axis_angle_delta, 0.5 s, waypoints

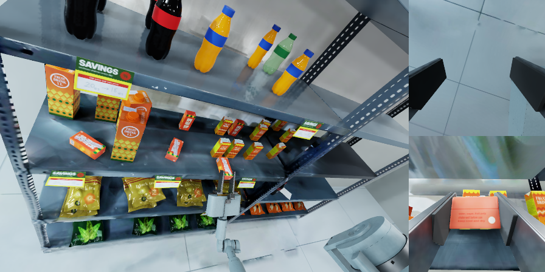R 517 -634 25, 70 -26 67, -35 -94 0, 47. L 318 418 -360, 24 3 -97, 0 -100 -3, 88. Base. Head -42 52. Camera 333 -26 614, 42 -66 -62, -52 -74 43

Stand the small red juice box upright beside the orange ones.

right position: 1.3 2.7 2.5; rotation: 0.44 0.89 0.12 0.9; gripper: 4.1
left position: 0.0 0.0 0.0; rotation: 0.79 0.26 -0.55 0.1; gripper: 8.7
